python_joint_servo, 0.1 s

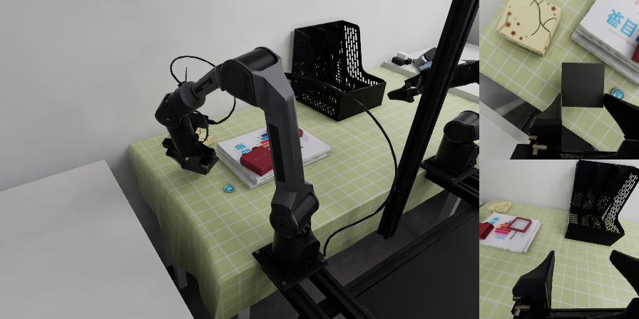R joints 8 21 -16 2 31 -6, 186 -267 191, 84 14 -52, 20 -98 6, 100. L joints 18 107 -63 -28 49 94, 354 340 59, 20 -30 -93, -83 -55 0, 73. Camera -362 667 631, 68 -45 -58, -55 -83 0
right.servo_j([0.142, 0.367, -0.286, 0.030, 0.538, -0.101])
right.gripper.move(0.100)
left.servo_j([0.318, 1.872, -1.098, -0.496, 0.858, 1.639])
left.gripper.move(0.073)

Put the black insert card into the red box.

right.servo_j([0.132, 0.758, -0.592, 0.297, 0.678, -0.577])
left.servo_j([0.195, 1.862, -1.198, -0.506, 0.950, 1.586])
left.gripper.move(0.066)
